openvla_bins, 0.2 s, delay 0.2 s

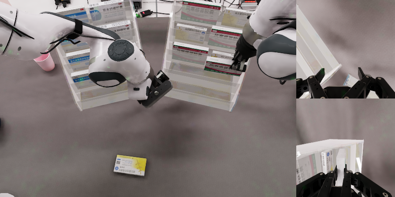R 300 -120 737, 1 31 95, -26 92 -30, 18. L 34 -21 877, 31 31 90, -76 65 3, 89. Camera 799, -4 -52 -86

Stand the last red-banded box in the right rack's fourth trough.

127 134 138 130 128 129 52 128 129 130 128 128 128 254
